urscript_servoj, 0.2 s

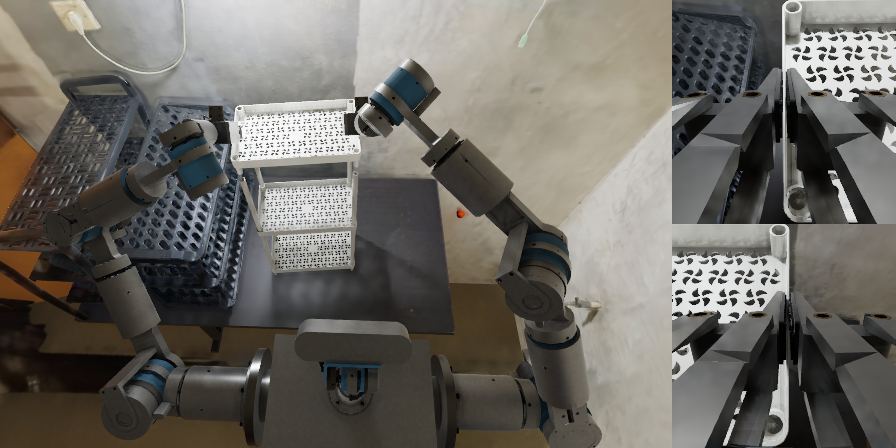R joints 55 111 -28 -32 125 80 43, 578 -9 637, 69 6 -72, 9 -100 1, 2. L joints -41 68 -14 -86 -84 106 -67, 550 281 636, 70 7 -71, 10 -100 0, 2. Camera -105 6 1318, 52 3 -86, 3 -100 -2
servoj([0.9575, 1.9339, -0.4828, -0.5521, 2.1769, 1.4012, 0.7586]) # right
rq_move(249) # right
servoj([-0.7201, 1.1903, -0.2406, -1.4997, -1.4744, 1.8502, -1.1740]) # left
rq_move(249) # left

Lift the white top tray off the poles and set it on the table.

servoj([0.9582, 1.9279, -0.4822, -0.5643, 2.1782, 1.3932, 0.7604]) # right
rq_move(255) # right
rq_move(198) # left
